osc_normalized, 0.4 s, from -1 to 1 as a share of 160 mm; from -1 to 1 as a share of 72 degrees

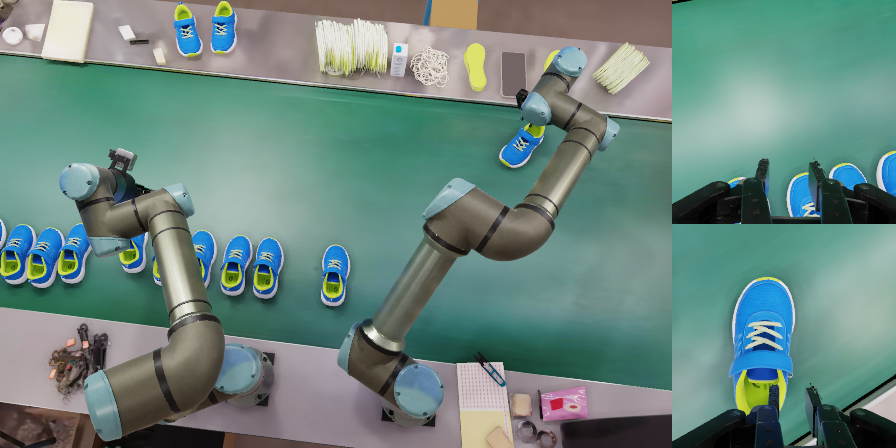R 797 -482 83, 3 4 -100, 54 84 6, 24. L 399 509 229, 33 -9 -94, -26 -97 0, 35. Camera -132 -39 1714, 32 4 -95, 12 -99 0

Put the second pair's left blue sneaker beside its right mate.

[0.004, -0.034, -0.008, -0.001, -0.005, -0.025, 0.44, 0.000, 0.000, 0.000, 0.000, 0.000, 0.000, 0.19]
